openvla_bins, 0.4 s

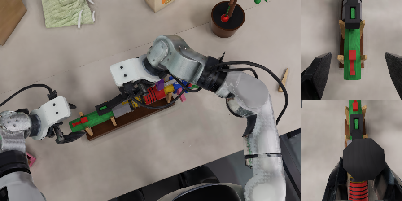R -55 -20 805, -56 48 68, -40 -87 29, 22. L -177 50 813, 65 -4 76, 40 86 -30, 66. Camera 940, 0 -30 -96

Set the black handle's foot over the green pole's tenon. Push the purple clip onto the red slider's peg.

128 130 134 128 128 128 53 128 128 128 128 128 128 212
